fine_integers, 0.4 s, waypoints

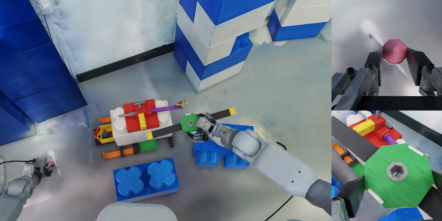R 493 -156 418, 48 57 -67, 86 -45 24, 82. L 364 518 96, 55 -4 -84, -9 -100 -2, 30. Camera 52 -42 1570, 40 0 -92, 4 -100 2
49276,-15618,41754,-22177,-15108,-11545,8190,36400,51823,9584,29966,-1483,8958,2963

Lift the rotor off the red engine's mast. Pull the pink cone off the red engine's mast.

46946,-19440,40862,-22657,-14675,-11923,7010,34551,53028,5942,30112,-280,8727,1770
